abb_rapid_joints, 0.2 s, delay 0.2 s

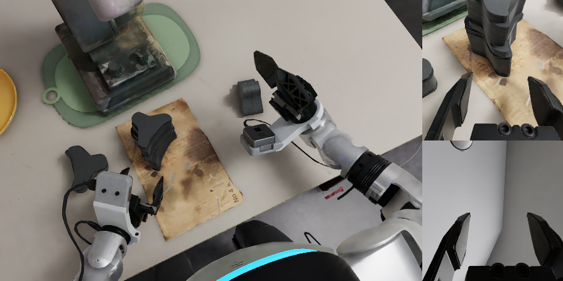R joints -9 -47 30 1 -61 9 -66, 293 -154 230, 51 43 74, -82 -1 57, 60. L joints 9 47 -20 -34 -37 30 -1, 260 79 42, 71 -54 -46, -60 -80 0, 59. Camera 75 24 681, 30 -12 -95, -38 -92 0
T_ROB_R: MoveAbsJ [-8.7,-47.1,29.8,0.8,-61.0,9.1,-65.6], vmax, fine, tool0;
T_ROB_R: g_MoveTo 60.2;
T_ROB_L: MoveAbsJ [9.0,46.6,-20.0,-34.4,-36.5,30.4,-0.8], vmax, fine, tool0;
T_ROB_L: g_MoveTo 59.4;

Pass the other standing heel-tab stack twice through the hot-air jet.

T_ROB_R: MoveAbsJ [-6.7,-54.0,26.3,-0.4,-22.7,-18.2,-49.1], vmax, fine, tool0;
T_ROB_R: g_MoveTo 59.6;
T_ROB_L: MoveAbsJ [9.7,52.9,-13.6,-35.5,-41.7,28.8,-8.8], vmax, fine, tool0;
T_ROB_L: g_MoveTo 60.5;
